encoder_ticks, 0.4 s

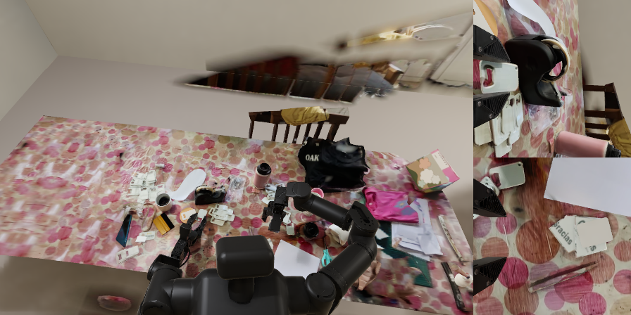R joints 106 -126 -89 -103 20 -24 75, 387 -172 81, -3 2 -100, 24 97 1, 54. L joints 32 23 -4 -126 14 18 -4, 405 180 76, 88 -31 -36, -34 -94 0, 41. Camera -97 33 1333, 57 -3 -82, 0 -100 3
3249,615,1038,872,2270,1777,2899,54,2407,2310,1998,612,2204,2256,2002,41

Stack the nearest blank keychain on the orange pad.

3242,720,1054,926,2392,1547,2779,54,2395,2305,2073,701,2238,2193,1964,28
